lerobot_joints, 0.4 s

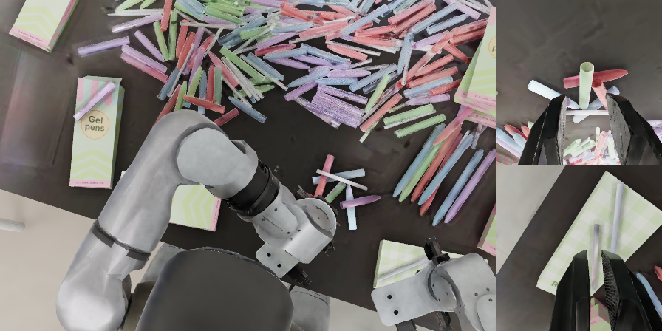R joints -82 -111 101 -36 -5 -8 56, 144 -242 75, -2 1 -100, 77 63 -1, 9. L joints -115 9 -113 -14 12 8 -51, 195 -73 49, 28 -13 -95, 44 90 1, 29. Camera 92 -3 951, 15 5 -99, 32 -95 0
{"right_j1.pos": -81.6, "right_j2.pos": -110.5, "right_j3.pos": 100.9, "right_j4.pos": -36.2, "right_j5.pos": -5.3, "right_j6.pos": -8.0, "right_j7.pos": 55.7, "right_grip.pos": 11, "left_j1.pos": -115.5, "left_j2.pos": 9.4, "left_j3.pos": -112.6, "left_j4.pos": -14.1, "left_j5.pos": 12.2, "left_j6.pos": 8.3, "left_j7.pos": -51.3, "left_grip.pos": 36}

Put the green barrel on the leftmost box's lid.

{"right_j1.pos": -81.6, "right_j2.pos": -110.5, "right_j3.pos": 100.9, "right_j4.pos": -36.2, "right_j5.pos": -5.3, "right_j6.pos": -8.0, "right_j7.pos": 55.7, "right_grip.pos": 10, "left_j1.pos": -112.0, "left_j2.pos": 7.0, "left_j3.pos": -112.4, "left_j4.pos": 3.7, "left_j5.pos": 5.5, "left_j6.pos": -13.0, "left_j7.pos": -49.7, "left_grip.pos": 27}
